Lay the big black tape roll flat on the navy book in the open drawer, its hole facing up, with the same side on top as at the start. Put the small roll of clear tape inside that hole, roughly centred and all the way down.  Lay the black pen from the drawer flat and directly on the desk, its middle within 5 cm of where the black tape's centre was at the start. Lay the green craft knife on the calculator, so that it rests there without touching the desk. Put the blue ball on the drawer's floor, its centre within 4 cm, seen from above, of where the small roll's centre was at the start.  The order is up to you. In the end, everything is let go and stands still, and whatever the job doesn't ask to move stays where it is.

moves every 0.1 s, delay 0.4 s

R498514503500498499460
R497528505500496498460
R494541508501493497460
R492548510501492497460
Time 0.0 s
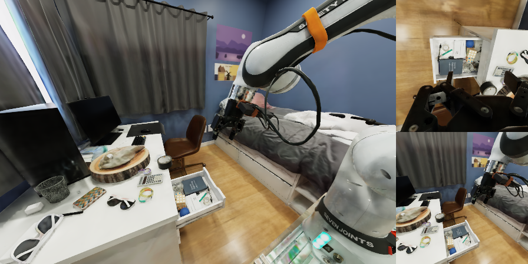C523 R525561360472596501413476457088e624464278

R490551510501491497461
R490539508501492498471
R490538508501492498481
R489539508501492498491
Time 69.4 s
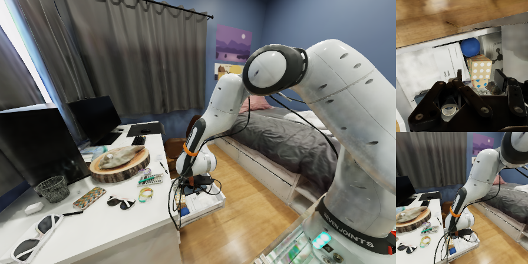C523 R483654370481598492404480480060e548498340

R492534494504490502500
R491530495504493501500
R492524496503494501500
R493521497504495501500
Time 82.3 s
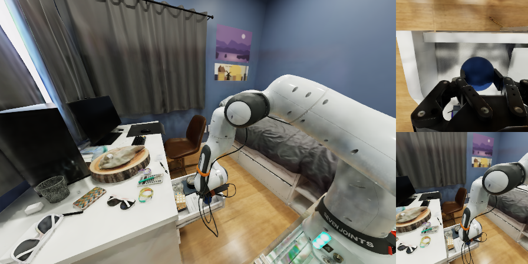C523 R514686385501600499408500460051e543521349

R496503506
R497503505
R499503504
R500502503
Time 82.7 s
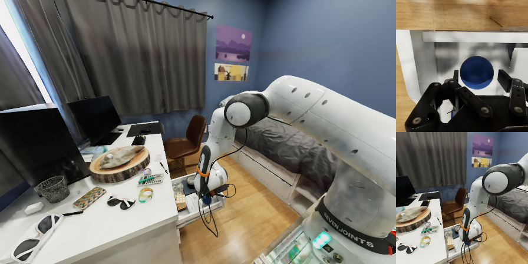C523 R514687385501600499408500460071e543521349

hold
hold
hold
hold
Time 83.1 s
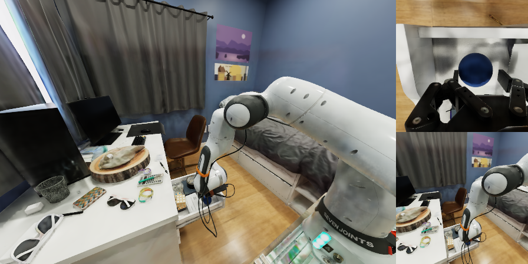C523 R513687386500600500408500461071e543522349

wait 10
R500492500
R500485500
R500479500
R502474498
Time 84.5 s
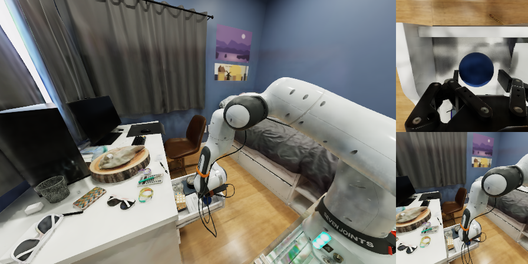C523 R513688387501600500408501461071e543523349

R503461496
R504450494
R501434492499501502517
R497422490498501505517
R495415489497501507514
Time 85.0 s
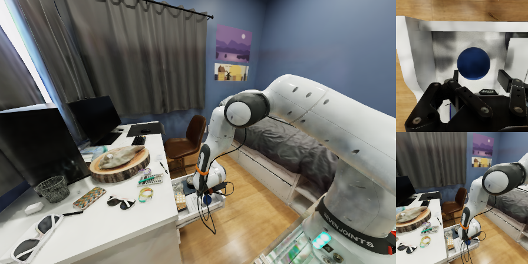C523 R511684388500600501408500461071e543519348

R495412487497500508505
R495412486496500509500
R495413486496500510500
R495414487497499510500
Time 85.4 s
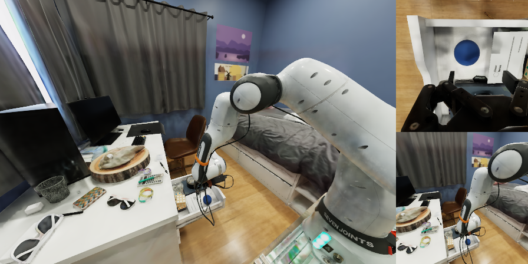C523 R508668389498600501408498461086e547506345

R495415487497499510500
R495415487497499510500
R494416488498498510500
R493416489498498510500
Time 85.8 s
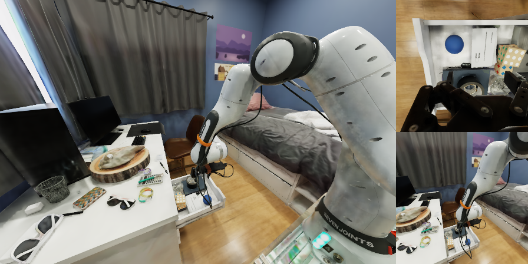C523 R503644387490599499408490463088e557488340

R493417489498499510500
R493419490498499510500
R493421490498499510500
R495434492499500509500
